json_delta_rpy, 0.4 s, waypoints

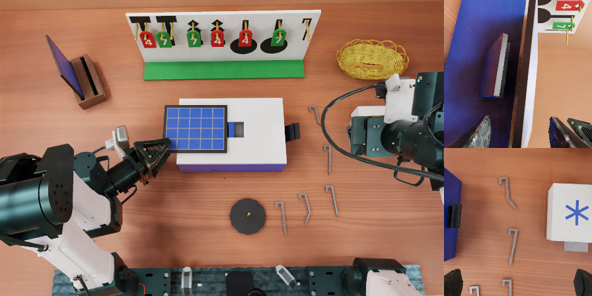R 282 -252 212, 48 4 -87, 5 -100 -3, 81. L 298 161 83, 62 -77 -16, 10 -12 99, 44. Camera 56 26 795, 32 1 -95, -1 -100 -1

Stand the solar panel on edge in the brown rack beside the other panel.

{"right": {"position": {"x": -3.4, "y": -6.3, "z": 3.9}, "rotation": {"roll": -1.5, "pitch": -1.0, "yaw": -1.0}}, "left": {"position": {"x": -0.2, "y": -0.1, "z": -0.1}, "rotation": {"roll": 0.0, "pitch": 0.1, "yaw": 0.0}}}
